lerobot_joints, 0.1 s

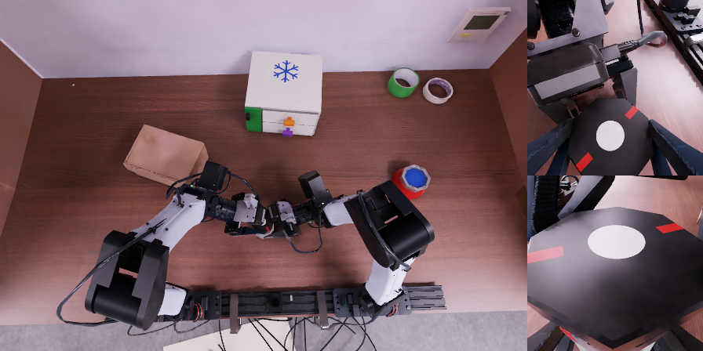R joints 25 112 36 15 -65 -58, 207 25 26, -22 90 -37, 97 23 -2, 58. L joints -19 91 43 -32 56 77, 206 36 89, -16 -82 -55, -98 19 1, 58. Camera 29 34 894, 36 -1 -93, -2 -100 0
{"right_j1.pos": 25.4, "right_j2.pos": 112.3, "right_j3.pos": 35.9, "right_j4.pos": 15.3, "right_j5.pos": -65.1, "right_j6.pos": -57.6, "right_grip.pos": 62, "left_j1.pos": -18.7, "left_j2.pos": 91.2, "left_j3.pos": 42.9, "left_j4.pos": -31.9, "left_j5.pos": 55.9, "left_j6.pos": 77.3, "left_grip.pos": 62}

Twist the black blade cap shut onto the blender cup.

{"right_j1.pos": 25.1, "right_j2.pos": 114.9, "right_j3.pos": 40.9, "right_j4.pos": 5.6, "right_j5.pos": -68.0, "right_j6.pos": -67.4, "right_grip.pos": 43, "left_j1.pos": -18.0, "left_j2.pos": 93.6, "left_j3.pos": 45.3, "left_j4.pos": -35.5, "left_j5.pos": 55.3, "left_j6.pos": 84.6, "left_grip.pos": 42}
